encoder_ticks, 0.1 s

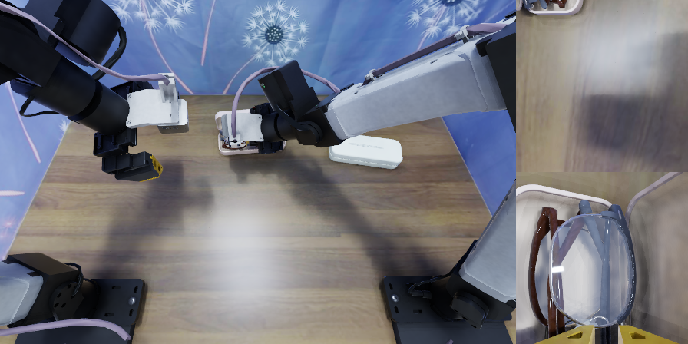R joints 42 114 59 8 -6 -60, 346 29 38, 44 55 -71, 82 8 56, 9. L joints -21 73 58 -58 11 60, 239 185 153, 22 -28 -94, -97 -14 -18, 93. Camera -14 12 498, 48 -1 -87, -1 -100 0
2525,3340,2725,2137,1976,1361,9,1804,2880,2713,1392,2169,2735,93

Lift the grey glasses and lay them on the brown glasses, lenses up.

2536,3291,2717,2079,1978,1359,9,1804,2880,2713,1392,2168,2735,94
